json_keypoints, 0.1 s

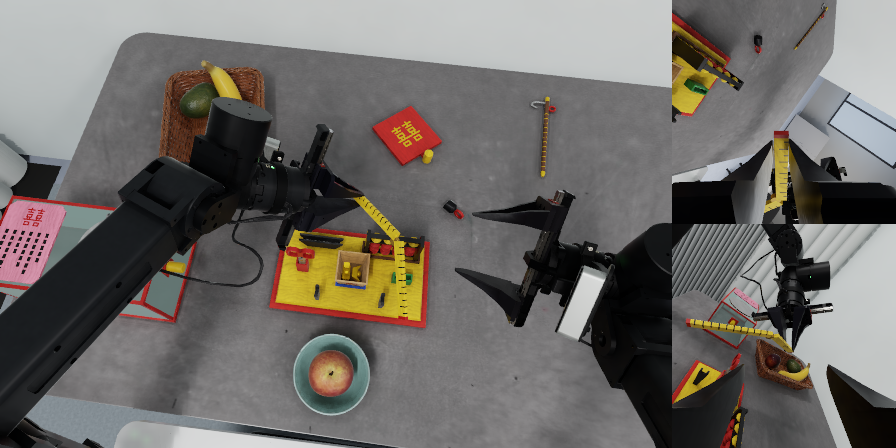R 336 -141 280, 16 99 -2, 76 -11 64, 69. L 395 8 252, 24 -83 -50, 57 -30 77, 11. Camera 144 5 765, 38 4 -92, 11 -99 0
{"right": {"points": [316.9, -259.8, 283.2, 302.7, -136.5, 251.7, 370.2, -146.4, 309.2]}, "left": {"points": [366.3, 107.8, 312.5, 403.9, 3.4, 264.3, 386.1, 12.7, 240.5]}}

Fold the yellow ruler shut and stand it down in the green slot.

{"right": {"points": [316.9, -259.6, 283.2, 302.5, -136.3, 251.6, 370.2, -146.2, 309.4]}, "left": {"points": [373.9, 105.1, 304.2, 409.0, -0.3, 257.8, 395.1, 3.1, 243.9]}}
